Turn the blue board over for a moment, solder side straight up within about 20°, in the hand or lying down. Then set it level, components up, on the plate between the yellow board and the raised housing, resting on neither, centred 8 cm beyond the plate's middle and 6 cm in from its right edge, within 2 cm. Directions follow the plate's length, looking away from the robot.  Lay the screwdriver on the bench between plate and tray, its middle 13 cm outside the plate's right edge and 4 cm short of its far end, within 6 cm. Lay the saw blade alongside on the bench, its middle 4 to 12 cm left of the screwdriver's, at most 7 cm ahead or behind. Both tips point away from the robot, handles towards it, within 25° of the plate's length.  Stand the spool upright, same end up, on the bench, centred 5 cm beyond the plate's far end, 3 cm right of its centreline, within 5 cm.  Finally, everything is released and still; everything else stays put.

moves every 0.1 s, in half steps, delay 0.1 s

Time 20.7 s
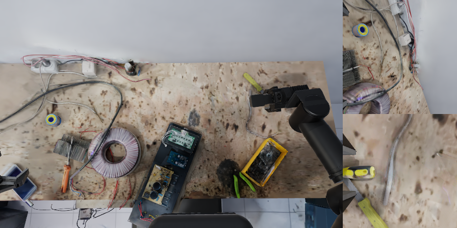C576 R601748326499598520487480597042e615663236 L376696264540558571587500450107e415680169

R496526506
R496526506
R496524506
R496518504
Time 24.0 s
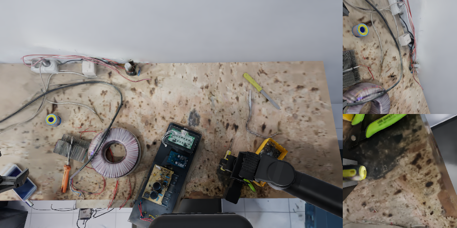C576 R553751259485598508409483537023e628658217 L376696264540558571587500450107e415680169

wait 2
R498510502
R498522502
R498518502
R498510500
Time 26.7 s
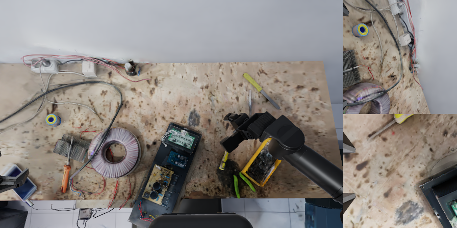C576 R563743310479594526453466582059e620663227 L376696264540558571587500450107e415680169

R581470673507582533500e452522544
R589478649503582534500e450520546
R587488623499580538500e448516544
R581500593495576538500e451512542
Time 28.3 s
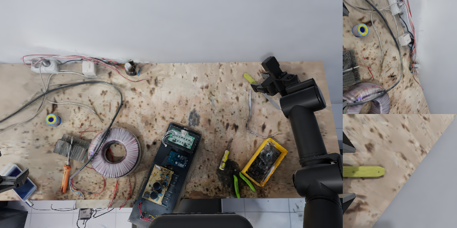C576 R594747350473584546576489564059e598669246 L376696264540558571587500450107e415680169

R500518502500500500476
R498522504500500500484
R496518506
R496518504
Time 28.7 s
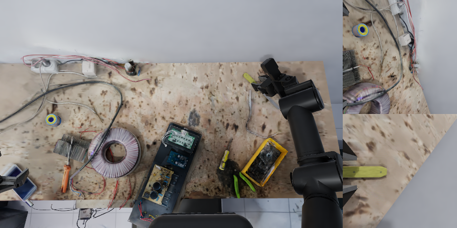C576 R594751350473584546576489564037e596669248 L376696264540558571587500450107e415680169

R496518504
R498516504
R498510504
R498504504500500500470
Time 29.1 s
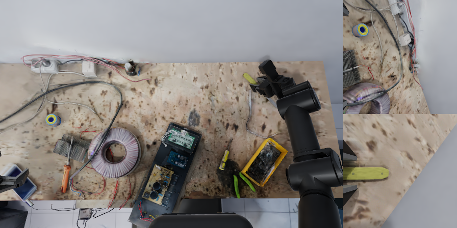C576 R593754351473584546576489564037e593668250 L376696264540558571587500450107e415680169

R498500504500500500470
R498498504500500500480
R498498502500500500486
R498498502502500500486
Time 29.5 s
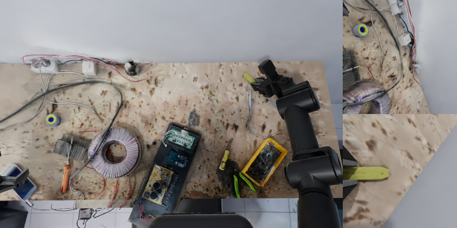C576 R593755351473585546576489564021e593667251 L376696264540558571587500450107e415680169

R500498502502500500486
R502482498
R502460500
R495442461500482500490
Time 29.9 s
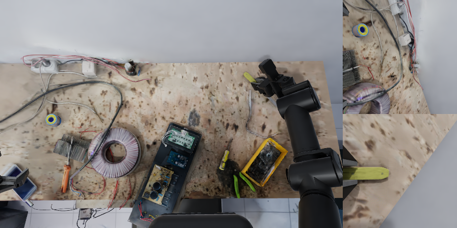C576 R594750351473584547576489564021e598668246 L376696264540558571587500450107e415680169

R492438419500466500490
R500444398498462498490
R496446395498462498490
R494442399500462498490
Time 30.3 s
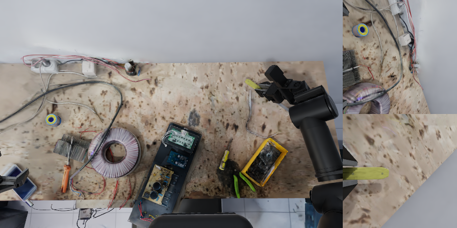C576 R591737334462584538557489581021e613668231 L376696264540558571587500450107e415680169

R496442397498462498490
R496442397498462500490
R496440399498462500490
R499466438498478498490
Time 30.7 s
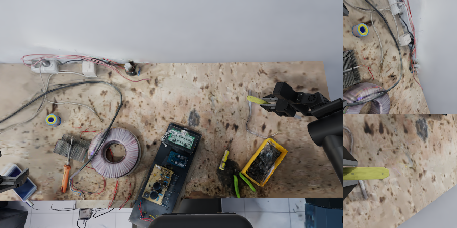C576 R590724314453584526533490594021e626661219 L376696264540558571587500450107e415680169

R502492478500494498490
R496502494
hold
hold
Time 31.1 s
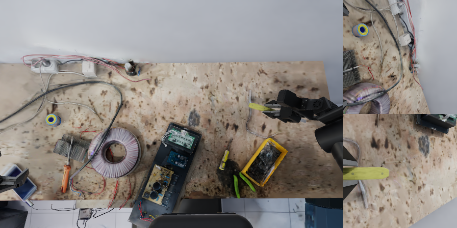C576 R591723311453585524531490595021e629657215 L376696264540558571587500450107e415680169

hold
hold
hold
R492504499500496500490e498502504
R470514496500488502490e491510509
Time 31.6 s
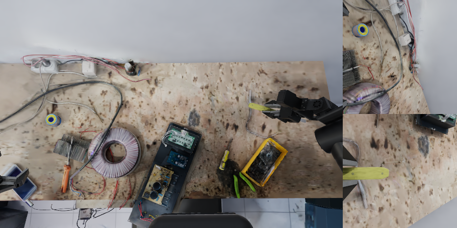C576 R590723311453585524529489595021e628658216 L376696264540558571587500450107e415680169

R441528487500476504490e485518517
R414540477500464506490e476524526
R394548468500454506490e469528534
R379550456500444506490e463530543
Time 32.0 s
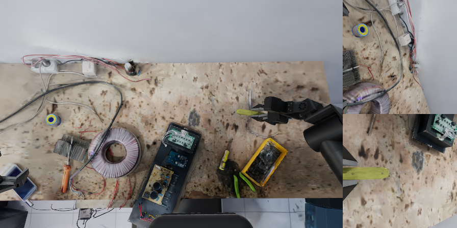C576 R574731306446583512506490599021e624661220 L376696264540558571587500450107e415680169

R370552442500436506490e458528549
R373550428500430504490e454524553
R386548415500424500490e451520556
R407546410502422498490e451514556
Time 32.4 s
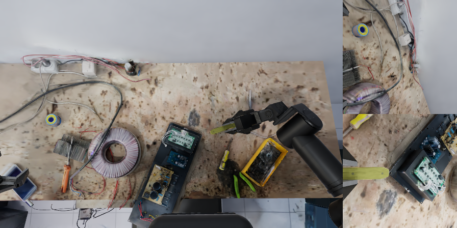C576 R551740293443581487463489592021e617666228 L376696264540558571587500450107e415680169

R433542412502424496490e452508554
R458536418501428492490e454502551
R479530430501436492490e458498547
R494524445501446492490e465496537
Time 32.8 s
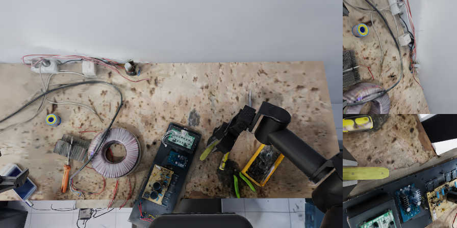C576 R538749272462583459417490555021e607668239 L376696264540558571587500450107e415680169

R507518462501460492490e474496528
R506510480500476494490e484496519
R504504494500490496490e493498509
hold
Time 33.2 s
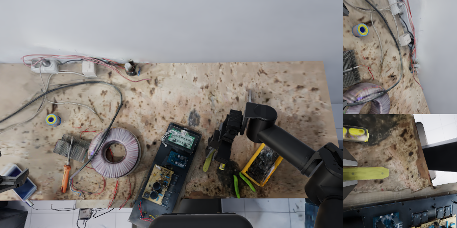C576 R539751267474584453408493539021e603668243 L376696264540558571587500450107e415680169

hold
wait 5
R500512500
R500522500
R498520498
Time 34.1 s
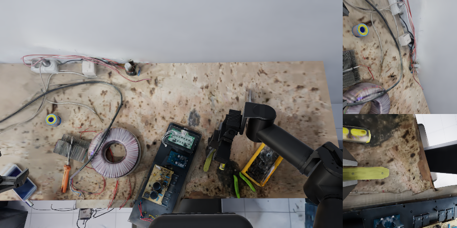C576 R539753268475585453408494538021e602668244 L376696264540558571587500450107e415680169

R496514496
R496508496500500500514
R498504496500500500511
R498502496500502502509
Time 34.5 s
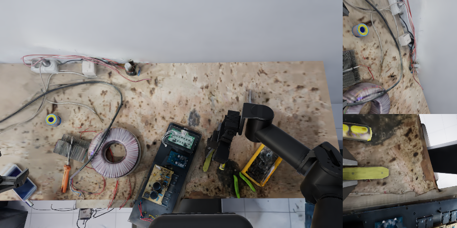C576 R539755267475585453408494538030e601669244 L376696264540558571587500450107e415680169

R498502496
R500472498
R500444498
R540434499500500500540
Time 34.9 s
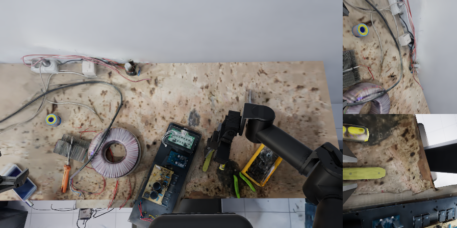C576 R539750266475584453408494538031e605666243 L376696264540558571587500450107e415680169

R580436498502500500540
R602438500502500498540
R600438498500500500540
R596438498502502500534
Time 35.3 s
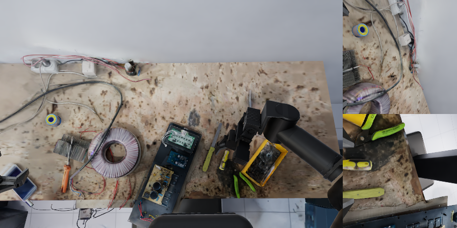C576 R557737265475584452408494538085e617658238 L376696264540558571587500450107e415680169

R598440498502502500520
R598438498502500500507
R600438498
R598438498
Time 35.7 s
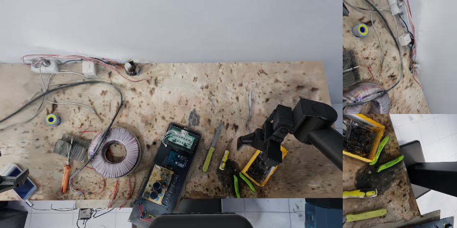C576 R577724264475584453407493537106e627648231 L376696264540558571587500450107e415680169

R598440500
R560464501
R520490504
hold
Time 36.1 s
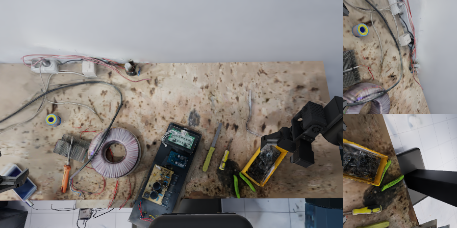C576 R589717264475585453408494538106e632642227 L376696264540558571587500450107e416680170

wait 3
L495514514498494498500e499506510
L486552549493482491500e501518540
L481598595485468485500e502532578
L486632631477458482500e501536612
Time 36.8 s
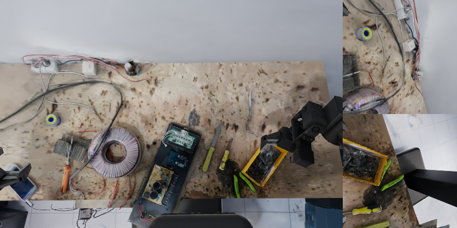C576 R589717264475585453408493538106e632642227 L372708273533561572593493464107e416683178

L497646646469456490500e503530637
L507640643460460501500e506518649
L510612625457466511500e506504649
L506572599460474521500e506490631
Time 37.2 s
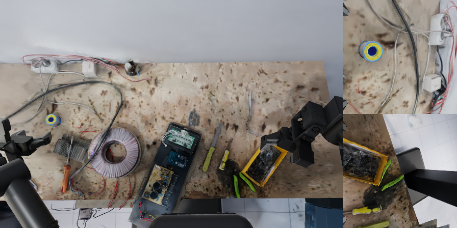C576 R589717264475585453408493538106e632642227 L370739297510581558599489499107e417687202

L499534570470482524500e506484603
L497508542483490517500e505488565
L498498520494496506500e502492528
L501498508
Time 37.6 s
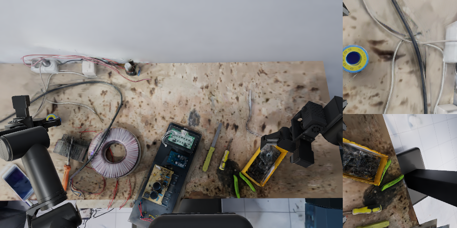C576 R589717264475585453408493538106e632642227 L369743306495589545600501509107e418685217

hold
hold
hold
hold
L498510502500500502461
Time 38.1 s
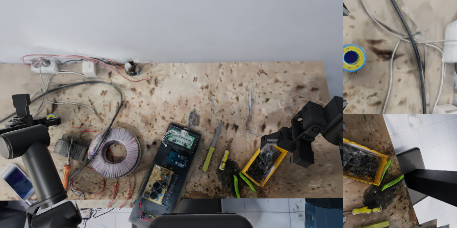C576 R589717264475585453408493538106e632642227 L369743306495589545600501509107e418685218

L498518502500500502461
L504524502500500498470
L504522502500500498489
L502522504
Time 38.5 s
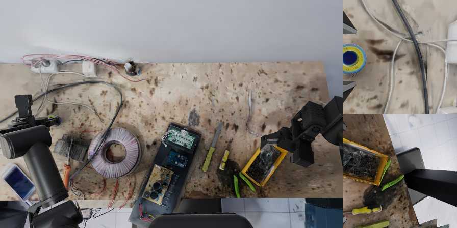C576 R589717264475585453408493538106e632642227 L369747307494589544600502509069e419685219

L502522504
L502522504
L502522504
L502518502
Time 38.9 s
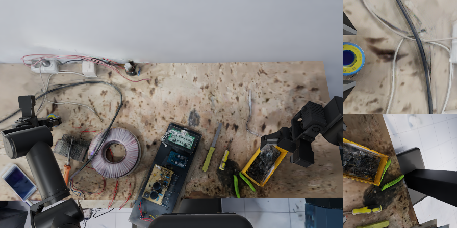C576 R589717264475585453408493538106e632642227 L369752308494589544600502509068e419685220

L502512502
L502506502502500500465
L502502502502500500465
L502502498500500500476
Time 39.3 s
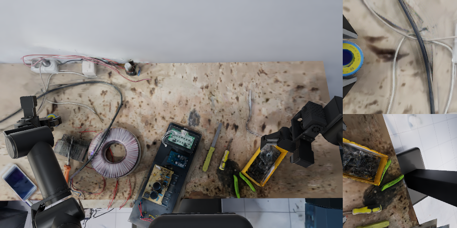C576 R589717264475585453408493538106e632642227 L369753308494589545600502509048e420685220

L500500498500500500485
L500470498500500500485
L500440498500500500485
L530424526502516502490
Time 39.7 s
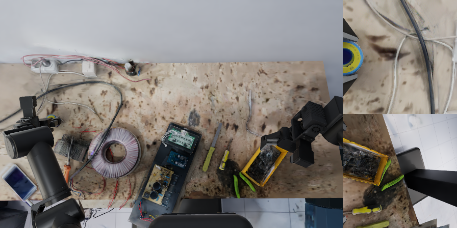C576 R589717264475585453408493538106e632642227 L369748307495590544600501509048e419685220

L565430545502532500490
L584434551502540500490
L578430550502540502490
L578428552502540502490
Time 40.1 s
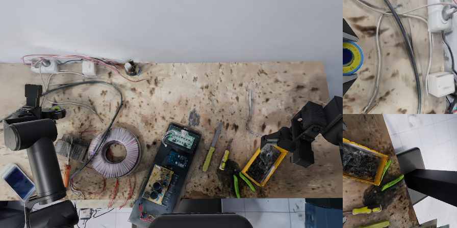C576 R589717264475585453408493538106e632642227 L385735316507589544599500484048e415682221

L578428552502538502490
L578428554502538502490
L580428554502538500490
L580426554504540500490
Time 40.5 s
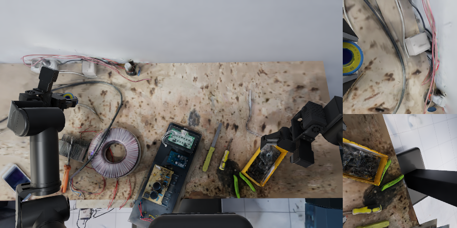C576 R589717264475585453408493538106e632642227 L402723325520589540591499458048e411677227

L580426554504540500490
L545452536502522500490
L511478515502506502490
L498496502
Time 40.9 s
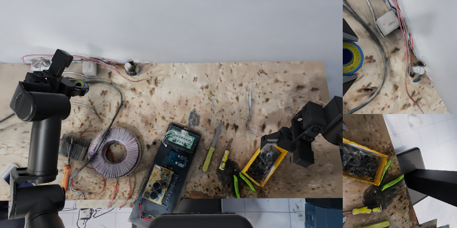C576 R589717264475585453408493538106e632642227 L412714332526589537582500443048e409673233

hold
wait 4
L510502503e502502502
L541516509500504498490e511504507
L587534517500512496490e523510512
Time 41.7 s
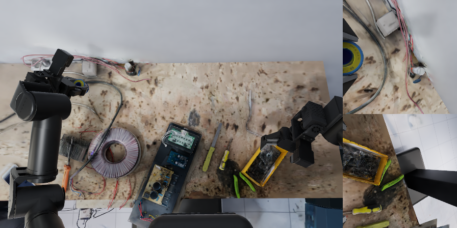C576 R589717264475585453408493538106e632642227 L415715333526589538582500443048e411673234

L629552518500516494490e537514517
L663562515500518494490e546516522
L692566505500522494490e554516524
L713566491500526494490e560516527
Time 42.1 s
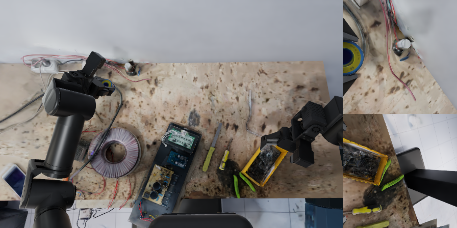C576 R589717264475585453408493538106e632642227 L446726336534587535574498433048e419676238

L723562473498526496490e564514527
L724556453498526498490e568510527
L715548439498526500490e568508525
L696542425500526502490e565506521
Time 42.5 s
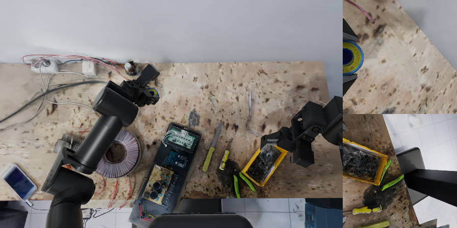C576 R589717264475585453408493538106e632642227 L490739327541587528561496421048e431678243

L673534419500524504490e559502517
L643526419500522504490e553500514
L612520429502518504490e543498511
L578516446502512504490e531498508
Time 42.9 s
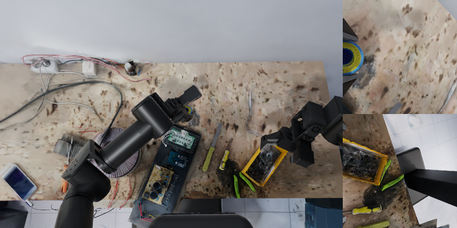C576 R589717264475585453408493538106e632642227 L520745312542588522549498413048e441679245

L545508467500508504490e522498506
L517502489e510498503
hold
hold
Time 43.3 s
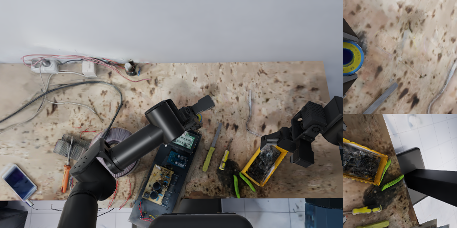C576 R589717264475585453408493538106e632642227 L526746307542589521546499411048e445678246

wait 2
L502508500
L502516502
L502522500
L504524498
